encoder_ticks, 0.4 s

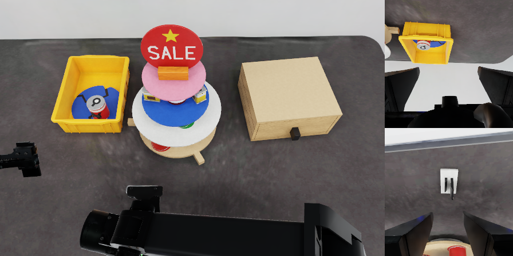R joints 77 118 93 -61 23 82, 157 76 75, 36 -3 -93, 9 100 0, 39. L joints 11 48 55 -51 4 4, 257 340 233, 70 6 -71, -9 100 0, 84. Camera 6 -3 734, 51 0 -86, -1 -100 -1
2921,3396,3107,1353,2312,2980,39,2176,2595,2670,1469,2098,2089,84

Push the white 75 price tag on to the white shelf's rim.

2962,3426,3109,1352,2387,3058,39,2176,2595,2670,1469,2098,2089,84
